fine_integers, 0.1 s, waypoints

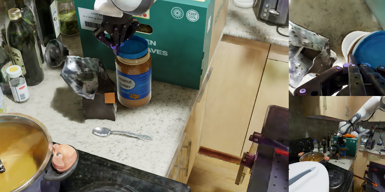R 612 -131 190, 12 -10 -99, -58 -81 1, 2. Camera 230 580 740, 29 -69 -67, -92 -39 0
61176,-13091,19033,29277,-9419,2255,162

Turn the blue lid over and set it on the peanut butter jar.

60656,-12856,19359,29294,-9487,2235,1777
